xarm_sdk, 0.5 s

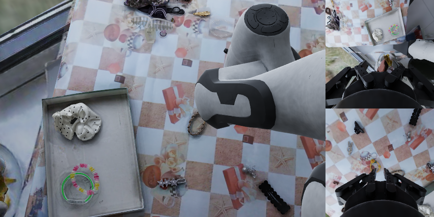R 461 -189 74, 0 -1 -100, -89 46 -1, 26. L 335 300 328, 3 1 -100, -100 4 -2, 85. Camera 86 -73 952, 34 5 -94, 14 -99 0
right.set_servo_cartesian([461.1, -189.0, 74.1, -179.4, -0.7, -117.2])
right.set_gripper_position(257)
left.set_servo_cartesian([335.5, 300.3, 328.0, -178.6, 0.9, -92.1])
left.set_gripper_position(849)

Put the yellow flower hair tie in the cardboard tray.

right.set_servo_cartesian([463.4, -186.9, 44.7, -180.0, -0.2, -116.5])
right.set_gripper_position(256)
